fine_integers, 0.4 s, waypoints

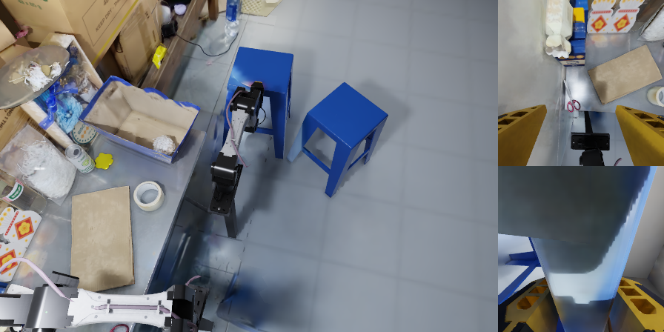R 7 -824 -140, 5 -99 -12, 1 -12 99, 48. L 270 279 306, 46 1 -89, 2 -100 0, 94. Camera -197 234 1183, 10 -43 -90, -97 -23 0
659,-82359,-14037,16910,443,379,4803,26984,27904,30599,-30481,-231,-7429,9400

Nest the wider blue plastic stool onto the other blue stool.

710,-84049,-9493,15969,498,396,461,26991,27899,30611,-30480,-223,-7439,9400
